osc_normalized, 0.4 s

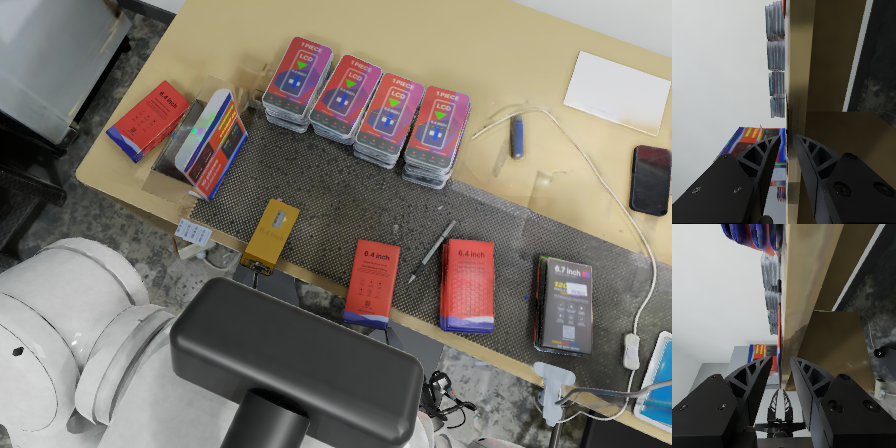R 110 -115 3, 75 66 -2, -1 -1 -100, 23. L 113 185 3, 99 15 0, 0 0 -100, 25. Camera 91 -11 871, 22 9 -97, 39 -92 0

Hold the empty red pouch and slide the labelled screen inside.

[0.086, 0.075, 0.001, -0.003, 0.000, -0.001, 0.53, 0.084, 0.014, -0.002, -0.002, 0.002, 0.003, 0.60]
